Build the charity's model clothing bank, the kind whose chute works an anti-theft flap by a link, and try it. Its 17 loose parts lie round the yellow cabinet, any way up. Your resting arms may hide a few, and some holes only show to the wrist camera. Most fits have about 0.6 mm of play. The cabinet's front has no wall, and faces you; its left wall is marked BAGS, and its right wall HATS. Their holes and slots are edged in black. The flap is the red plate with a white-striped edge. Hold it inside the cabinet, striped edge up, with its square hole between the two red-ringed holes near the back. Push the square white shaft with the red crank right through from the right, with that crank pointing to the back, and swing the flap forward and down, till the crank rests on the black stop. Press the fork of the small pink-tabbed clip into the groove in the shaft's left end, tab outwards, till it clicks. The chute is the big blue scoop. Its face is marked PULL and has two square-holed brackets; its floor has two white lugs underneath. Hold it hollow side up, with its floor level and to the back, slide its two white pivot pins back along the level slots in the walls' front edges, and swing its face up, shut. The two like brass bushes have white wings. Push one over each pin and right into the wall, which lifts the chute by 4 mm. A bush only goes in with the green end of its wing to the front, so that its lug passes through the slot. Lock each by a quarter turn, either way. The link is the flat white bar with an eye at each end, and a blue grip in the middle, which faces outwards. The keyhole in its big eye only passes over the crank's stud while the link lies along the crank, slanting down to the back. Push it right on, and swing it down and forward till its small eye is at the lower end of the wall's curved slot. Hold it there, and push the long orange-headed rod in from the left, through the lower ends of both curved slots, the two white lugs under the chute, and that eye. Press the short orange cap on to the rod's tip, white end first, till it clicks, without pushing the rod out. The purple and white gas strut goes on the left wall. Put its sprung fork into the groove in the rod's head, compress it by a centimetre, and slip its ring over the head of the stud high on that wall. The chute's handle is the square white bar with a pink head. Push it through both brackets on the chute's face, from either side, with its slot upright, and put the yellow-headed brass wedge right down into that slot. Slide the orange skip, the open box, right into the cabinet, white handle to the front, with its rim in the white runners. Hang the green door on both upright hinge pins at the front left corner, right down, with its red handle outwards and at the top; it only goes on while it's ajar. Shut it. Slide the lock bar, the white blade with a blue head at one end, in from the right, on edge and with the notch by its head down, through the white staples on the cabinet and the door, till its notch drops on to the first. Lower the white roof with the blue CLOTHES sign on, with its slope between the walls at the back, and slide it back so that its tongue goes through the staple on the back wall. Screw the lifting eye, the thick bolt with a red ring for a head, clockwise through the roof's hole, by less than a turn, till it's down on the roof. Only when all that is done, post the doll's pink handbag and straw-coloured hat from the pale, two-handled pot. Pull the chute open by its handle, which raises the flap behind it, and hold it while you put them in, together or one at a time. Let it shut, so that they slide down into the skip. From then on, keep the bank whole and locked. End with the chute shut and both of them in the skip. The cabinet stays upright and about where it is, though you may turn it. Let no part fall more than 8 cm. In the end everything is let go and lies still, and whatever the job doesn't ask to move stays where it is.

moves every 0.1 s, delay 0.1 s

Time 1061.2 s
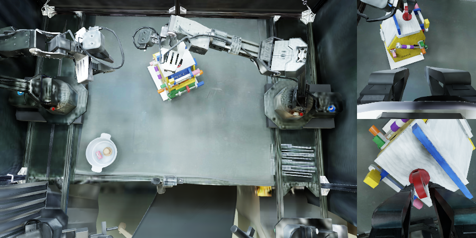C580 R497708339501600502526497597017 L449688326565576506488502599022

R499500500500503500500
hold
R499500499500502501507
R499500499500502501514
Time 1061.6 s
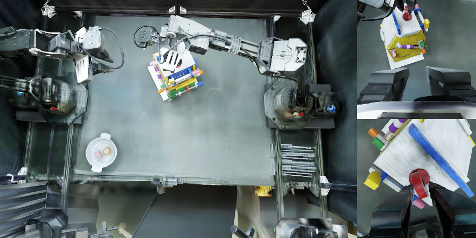C580 R498708339501600502529497596017 L449688326565576506488502599022

R499500500500502501514
R499500500500501501509
hold
hold
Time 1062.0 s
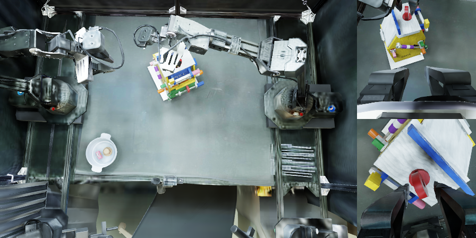C580 R497708339501600503530497595030 L449688326565576506488502599022

hold
hold
hold
hold
hold
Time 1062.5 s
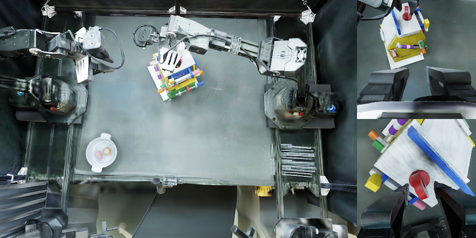C580 R497708339501600503531497595030 L449688326565576506488502599022

hold
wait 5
R500494500500501500500
R500488500500503500500
R498479499500501501500
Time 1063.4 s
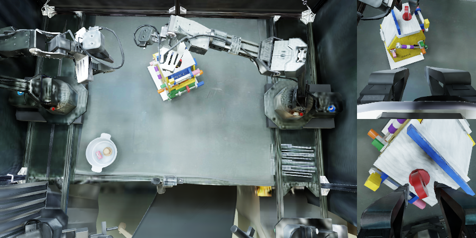C580 R498708338501600503532497595030 L449688326565576506488502599022

R497474500
R493467498501498505533
R490464497502497509533
R481455491504495518520
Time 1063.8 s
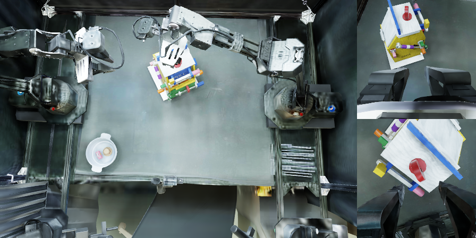C580 R497696339496600504533498594051 L449688326565576506488502599022

R474448485505494524500
R467443476505492529500
R463441470505491532500
R458445465504491532500
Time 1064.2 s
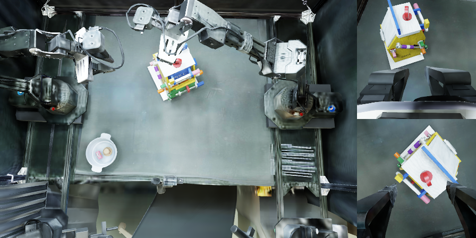C580 R488679334469595508528501596062 L449688326565576506488502599022

R454450461503490532500
R450461457501490529500
R448470454500490527500
R447486450498491523500
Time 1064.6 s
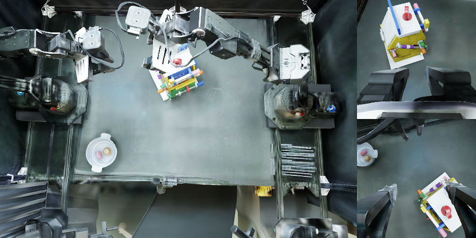C580 R473663322436577506516506599062 L449688326565576506488502599022

R444502447498491519500
R445518446497491514500
R448529447497491511500
R453536450497492508500
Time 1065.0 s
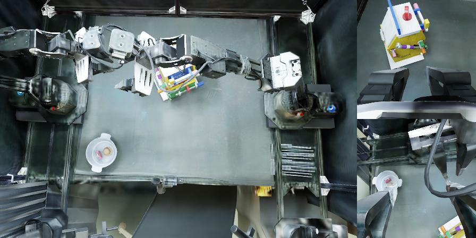C580 R455662306420560497504511599062 L449688326565576506488502599022

R457544452497493506500
R463554453498493502500
R467559455498494501500
R472564457499494498500
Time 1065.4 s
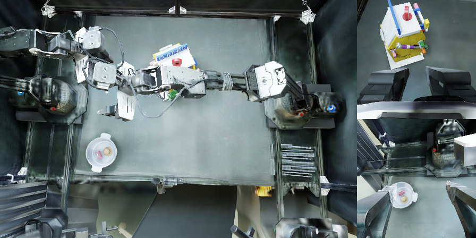C580 R441675291417554489496514599062 L449688326565576506488502599022

R476567460499495497500
R481571464499495496500
R484570467499496496500
R489573469500496494500
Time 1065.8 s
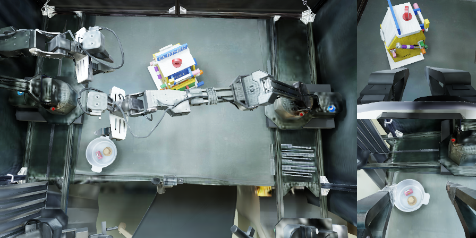C580 R433696280419556484491515598062 L449688326565576506488502599022

R492574471500496493500
R497574472500496493500
R500575474501497492500
R502563479501497493500
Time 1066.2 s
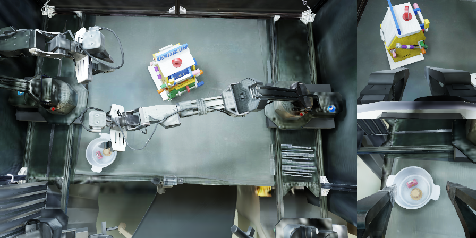C580 R430720273424562482490516598062 L449688326565576506488502599022

R503553481501497494500
R502532487500498497500
R502517491
R501508494
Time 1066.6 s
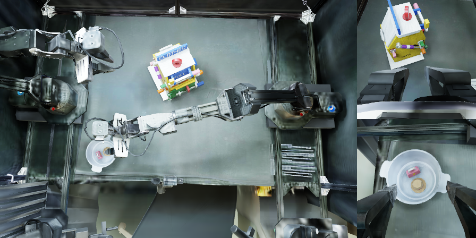C580 R430735270428567481489517598062 L449688326565576506488502599022

R501506493
R501505493
R501504493
R501504493
R501504493
R501504493
R501505493
R501504494
R501503493
R501503493
R501503493
R500502493
R501503493
R501502493
R500503494
R501503493
R501503493
R501502493
R501502493
R500502493
R501502493
R501503493
R502489488501497502467 L499504497502509501519
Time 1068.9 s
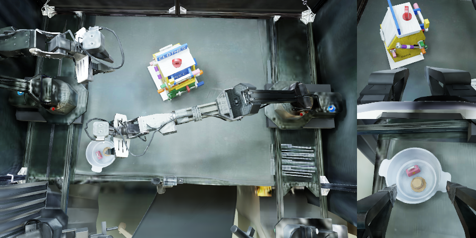C580 R431736270428567481489517598062 L449688326565576506488502599022

R503476482502496503467 L498508493504517502519
R508456471504492506479 L494519484506529503511
R510434463506489509500 L492527475507539503500
R513420460507488512500 L489534467508544503500
